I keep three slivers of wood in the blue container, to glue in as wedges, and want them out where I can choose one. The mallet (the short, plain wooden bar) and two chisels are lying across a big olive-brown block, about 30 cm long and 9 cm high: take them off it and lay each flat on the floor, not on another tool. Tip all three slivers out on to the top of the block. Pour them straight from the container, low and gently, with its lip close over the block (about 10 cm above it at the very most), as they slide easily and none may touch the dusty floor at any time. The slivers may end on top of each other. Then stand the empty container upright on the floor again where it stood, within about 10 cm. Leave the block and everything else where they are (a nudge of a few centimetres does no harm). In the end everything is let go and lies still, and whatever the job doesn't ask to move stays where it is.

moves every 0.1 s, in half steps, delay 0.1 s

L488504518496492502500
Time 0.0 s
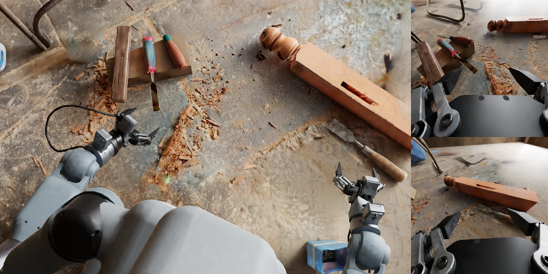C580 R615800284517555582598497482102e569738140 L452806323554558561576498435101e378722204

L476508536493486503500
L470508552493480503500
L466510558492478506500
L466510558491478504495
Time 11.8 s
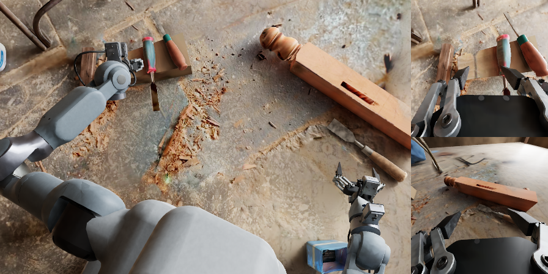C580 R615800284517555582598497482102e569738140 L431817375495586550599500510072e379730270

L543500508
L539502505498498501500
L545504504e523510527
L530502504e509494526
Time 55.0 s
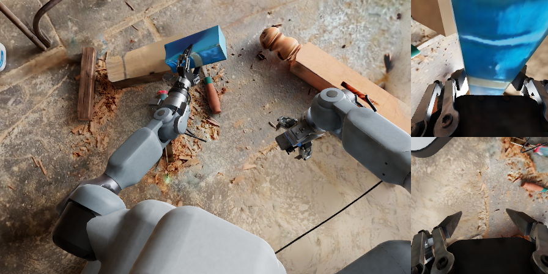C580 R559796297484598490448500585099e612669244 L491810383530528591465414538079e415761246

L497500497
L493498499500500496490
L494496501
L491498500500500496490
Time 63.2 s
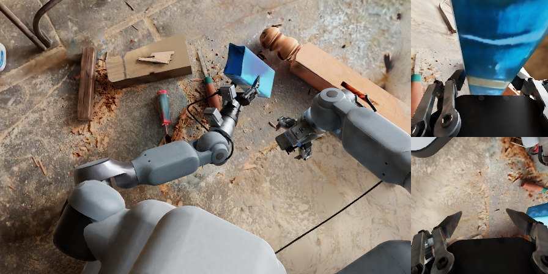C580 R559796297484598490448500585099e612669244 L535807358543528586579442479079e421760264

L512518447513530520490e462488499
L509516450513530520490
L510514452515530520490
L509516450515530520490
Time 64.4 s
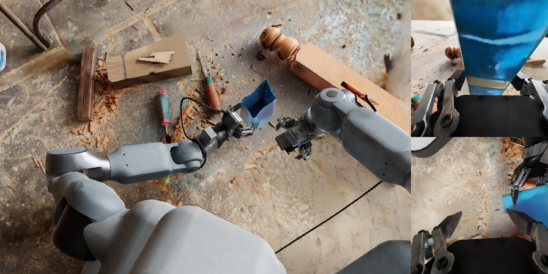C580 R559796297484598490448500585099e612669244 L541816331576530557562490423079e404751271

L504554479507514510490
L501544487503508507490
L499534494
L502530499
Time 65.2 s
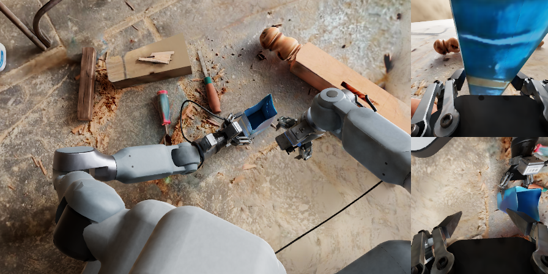C580 R559796297484598490448500585099e612669244 L542830326580534550553500415079e409753272

L502516499
L502514499
L501514497
L501512497
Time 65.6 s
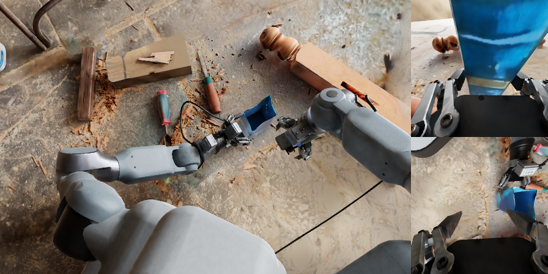C580 R559796297484598490448500585099e612669244 L542833326580534550553500415079e410754272

L502506499502502499524
L502500499502502499524
L502500499500502500520e499504492
L501502497500502500507e499504492
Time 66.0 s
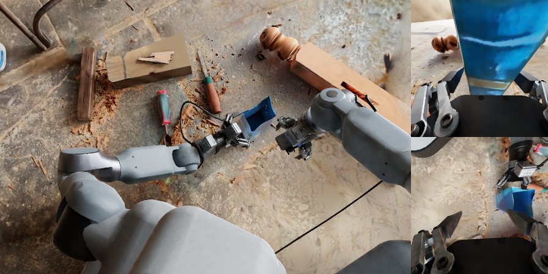C580 R559796297484598490448500585099e612669244 L542834326580533550552501415097e411754271

hold
hold
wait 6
R490506522 L482488488
R480510544500502500500 L462476477
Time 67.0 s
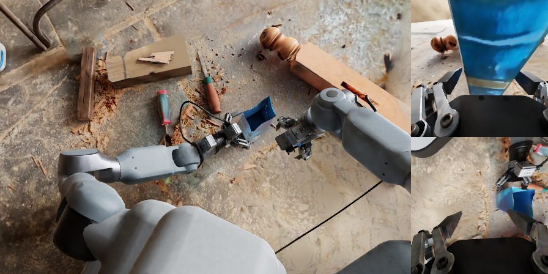C580 R559796297484598490448500585099e612669244 L542835326580533549552501415101e411754270

R470512561 L447470468
R469514565 L448466466
R469516565500502500500 L448462466
R471514563 L449464468
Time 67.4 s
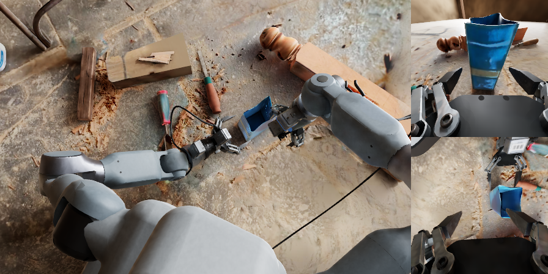C580 R553798309484598490449500586099e605673253 L532829319580534549552501415101e400749269

R483508540 L470476480
R483508536 L477480482
R483510536498502501500 L474478485
R477508538 L469482485e469482485
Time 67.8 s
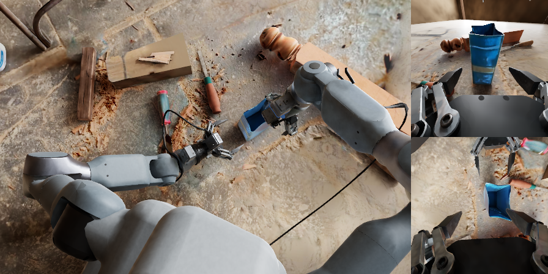C580 R550800317484598490449500586099e600676260 L525824315581533549552501414101e393745267

R488506527 L481486491e481488486
R489504520 L491494495
R488504518
R486504519
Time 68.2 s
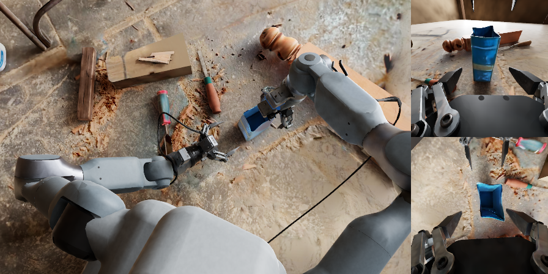C580 R548801322484598490450501587099e595679263 L522822313581533549552500414101e389742266

R489504516
R488504514
R488502514
R488502514
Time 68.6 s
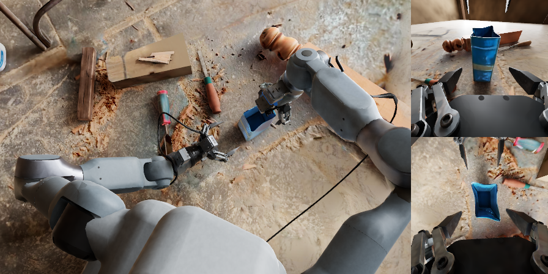C580 R546802325484598490450501587099e593680265 L522822313581533549552500414101e389742266

R491502510e498512501
R493502505e502510499
R494502501
hold
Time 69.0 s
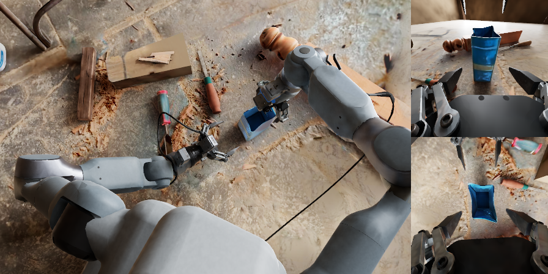C580 R545803327483598490450500586099e592682266 L522822313580533549552501415101e389742266

hold
R495522498500502500500
R492544497
R491554493
R491548493
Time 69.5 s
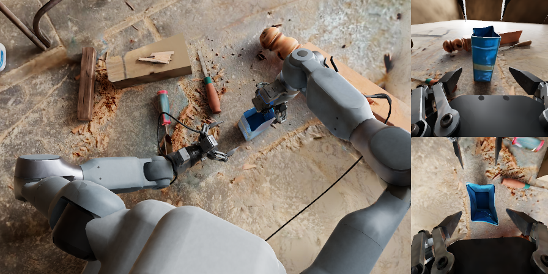C580 R544807327483598490451500587099e591685267 L522822313580533549552501415101e389742266

R494538496
R495526498
R497522497
R495520498
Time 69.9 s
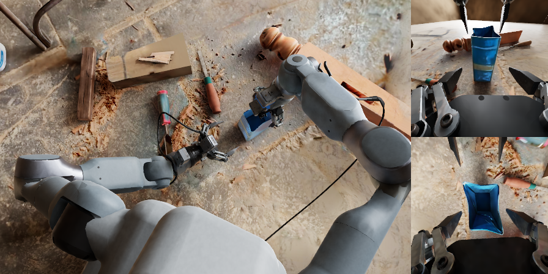C580 R543814326483598490451500587099e589689267 L522822313580533549552501415101e389742266

R495518498
R495516498
R497516499
R497518499
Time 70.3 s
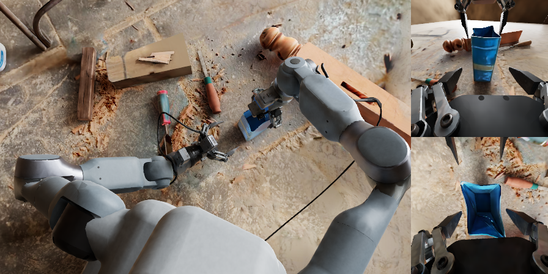C580 R543817326483598490451500587099e588691268 L522822313580533549552501415101e389742266

R496516500
R496510500500500500460
R497504499500500500460
R498502501500500500460e497490503
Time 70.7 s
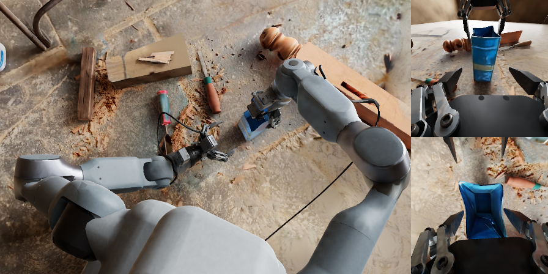C580 R542819325483598490451500587082e587693268 L522822313580533549552501415101e389742266

R500502500500500500470e497490503
R499500498500500500469
R499500498500500500469
hold
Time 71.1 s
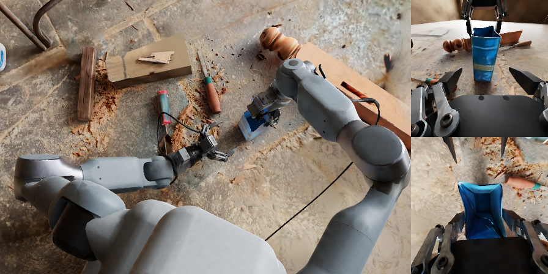C580 R542819325483598490451500587074e587691268 L522822313580533549552501415101e389742266

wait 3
R503474492
R507446486
R519450468502504499490
R525470452503506501490
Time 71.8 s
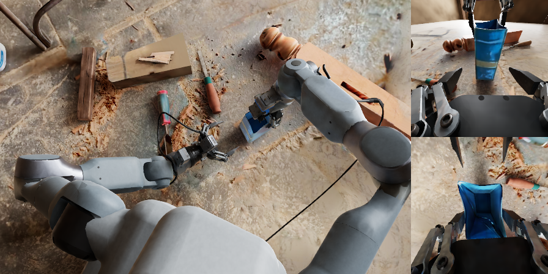C580 R544814323483598490452501588074e591688266 L522822313580533549552501415101e389742266

R526490434501506502490
R530496433500506500490
R528498433500506500490
R528498433498506501490
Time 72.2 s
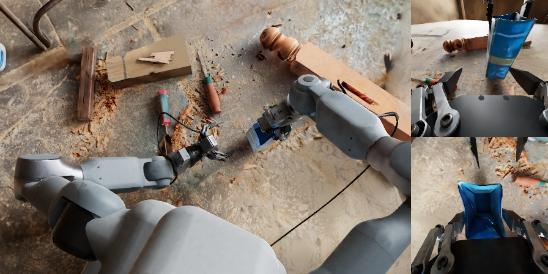C580 R550812311483598492457500590074e601682258 L522822313580533549552501415101e389742266

R531498435498506501490e534470463
R531498436500506500490e532468462
R533496436500506500490
R532498434500506500490
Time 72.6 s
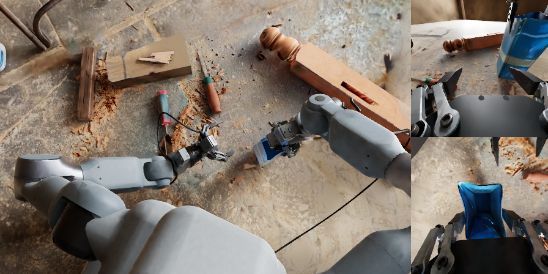C580 R555812300482598492461500592074e607678251 L522822313580533549552501415101e389742266

R531498435500506500490
R529498435500506500490
R529498435500506500490
R531498435500506500490
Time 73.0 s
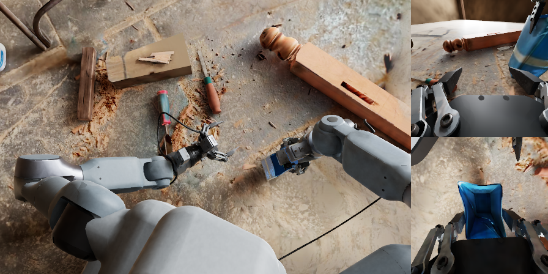C580 R562812285482598493466500594074e615675239 L522822313580533549552501415101e389742266

R531498435500508500490
R531498436500508500490
R529496437500506500490
R529498437500506500490
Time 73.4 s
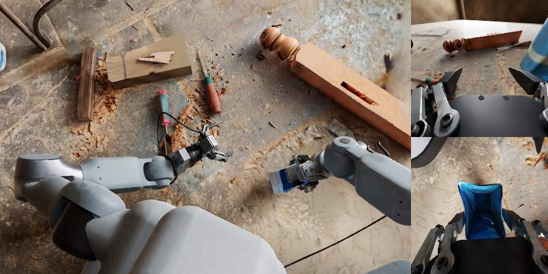C580 R569812272481598494471500596074e621673227 L522822313580533549552501415101e389742266

R529498437500506500490
R531498436500508500490
R532498438502508499490
R531498436502508499490
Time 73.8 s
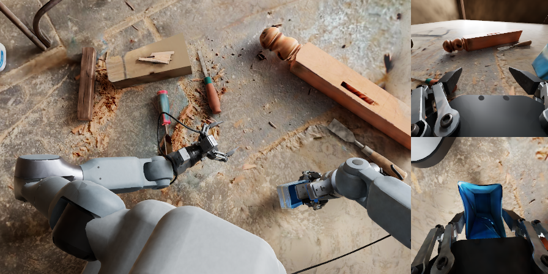C580 R575812259481598495476500597074e624671213 L522822313580533549552501415101e389742266

R529498437500508500490
R529498437501506502490
R530498439501506502490
R531498436500508500490e497496418
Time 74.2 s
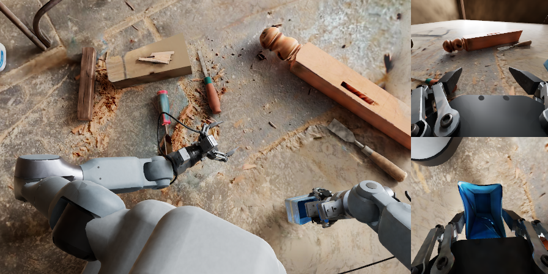C580 R581812248481598496480500598074e626671199 L522822313580533549552501415101e389742266

R529498437500508500490
R529498437500508500490
R531498436500508500490
R530498439500508500490
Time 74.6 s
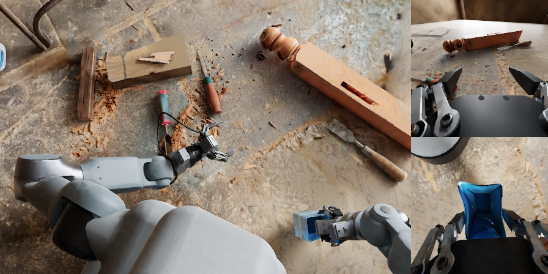C580 R588812233481598497486500599074e624672178 L522822313580533549552501415101e389742266

R531498441500508500490
R530498443501508502490
R532500447503508501490
R535500454504510498490
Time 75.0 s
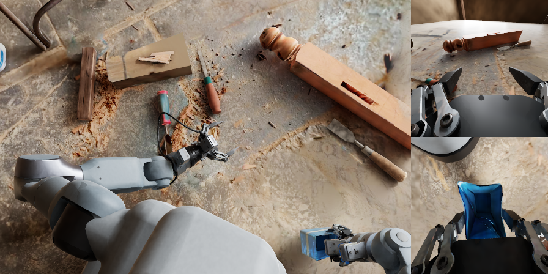C580 R593812219480598497490501600074e614683151 L522822313580533549552501415101e389742266

R527500471502506499490
R519508474500504500490
R520514476
R519518472499504498490
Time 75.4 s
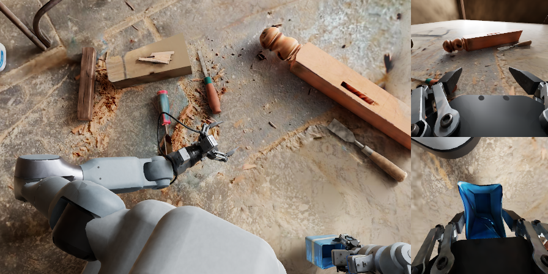C580 R597813213480598499494500600074e604691139 L522822313580533549552501415101e389742266

R516514478
R513508484
R508510492
R506514499
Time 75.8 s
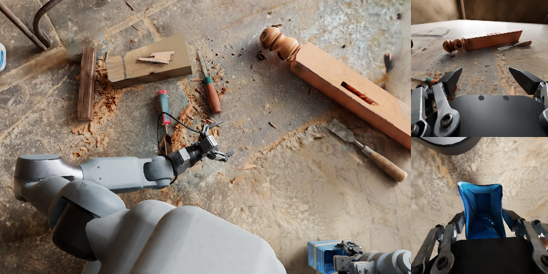C580 R599815209480598499495501600074e602691137 L522822313580533549552501415101e389742266

R506516498
R508514499e504504505
R506514499
R505510502
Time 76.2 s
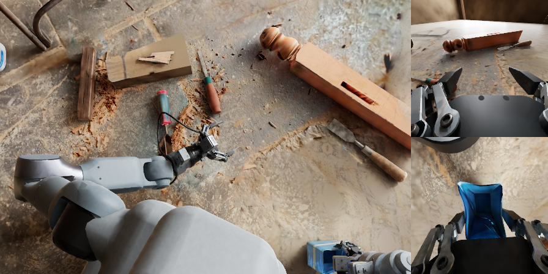C580 R599818209480598499496500600074e603691138 L522822313580533549552501415101e389742266

R506506499500502500527
R506502499501502497527
R504500500501500497523
R503500501500500500508
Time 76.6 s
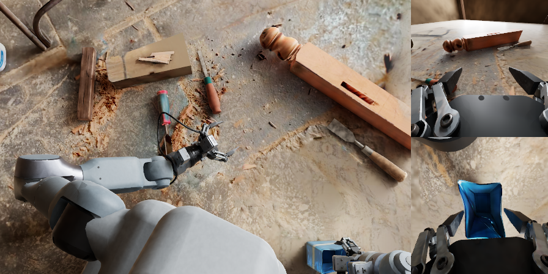C580 R600819209481598499496500600095e603692139 L522822313580533549552501415101e389742266

R503498503
R504498500
R504500500
R504500500
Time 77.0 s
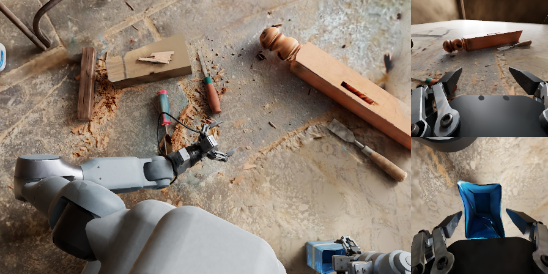C580 R600819209480598499497500600099e603692139 L522822313580533549552501415101e389742266

hold
R504500500
R504500500
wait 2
R507472501
R512446502
R518420505
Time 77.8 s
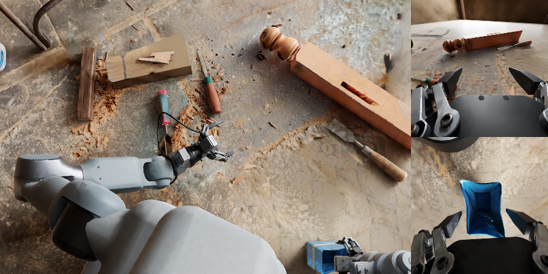C580 R601816209480598498496501600099e602692137 L522822313580533549552501415101e389742266

R519404505
R520412506
R518426507
R510460502e494484492
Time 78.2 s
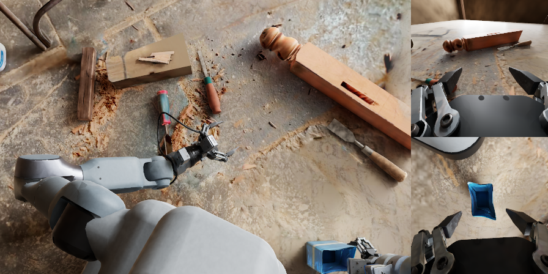C580 R604799209480598499496501600099e595692131 L522822313580533549552501415101e389742266

R505486502e502482499
hold
hold
hold
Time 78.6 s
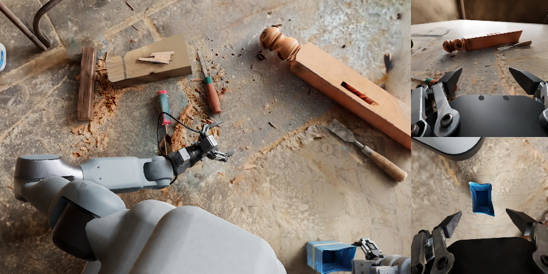C580 R605796209480598499496500600099e595691130 L522822313580533549552501415101e389742266

hold
hold
hold
hold
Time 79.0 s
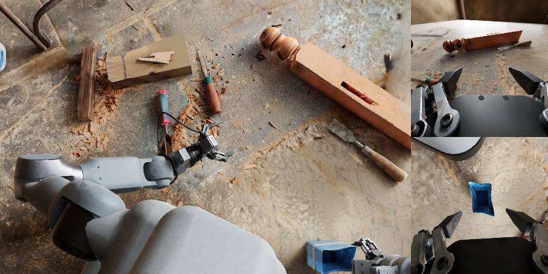C580 R605796209480598499496500600099e595690130 L522822313580533549552501415101e389742266

hold
hold
hold
hold
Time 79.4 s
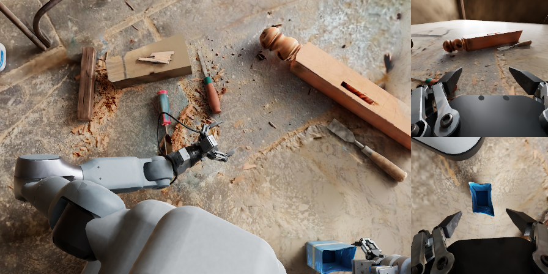C580 R605796209480598499496500600099e595690130 L522822313580533549552501415101e389742266

hold
hold
hold
hold
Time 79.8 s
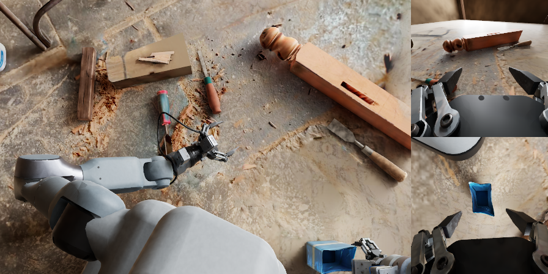C580 R605796209480598499496500600099e595690130 L522822313580533549552501415101e389742266

done
